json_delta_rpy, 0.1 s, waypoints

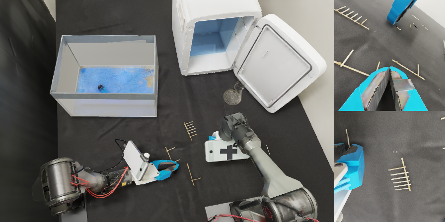R 259 -237 17, 0 0 -100, -12 99 0, 13. L 149 -66 20, 34 -82 -46, -70 -55 46, 0. Camera 20 -30 968, 36 1 -93, 7 -100 1

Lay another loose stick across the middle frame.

{"right": {"position": {"x": 0.9, "y": -0.4, "z": -8.9}, "rotation": {"roll": -0.5, "pitch": 0.2, "yaw": -0.6}, "grip": 0.10}, "left": {"position": {"x": 0.1, "y": -0.1, "z": 0.3}, "rotation": {"roll": -0.3, "pitch": 0.1, "yaw": 0.0}}}
